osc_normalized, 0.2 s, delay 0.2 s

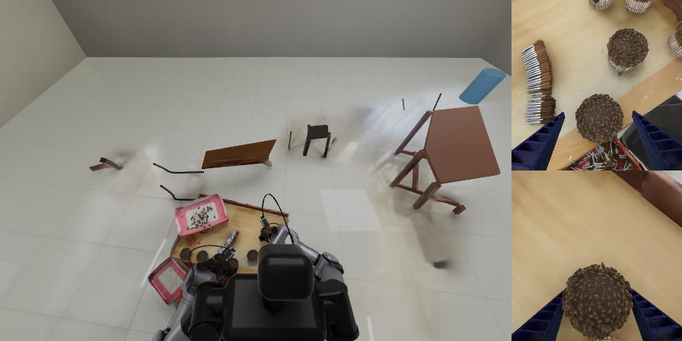R 439 -19 35, 45 26 -85, 50 -87 0, 75. L 242 190 88, 44 -44 -79, -71 -71 0, 88. Camera -54 62 1333, 62 -1 -79, -1 -100 1

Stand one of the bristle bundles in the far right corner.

[0.003, -0.001, 0.000, 0.000, 0.000, 0.000, 0.29, 0.000, 0.000, 0.000, 0.000, 0.000, 0.000, -0.69]
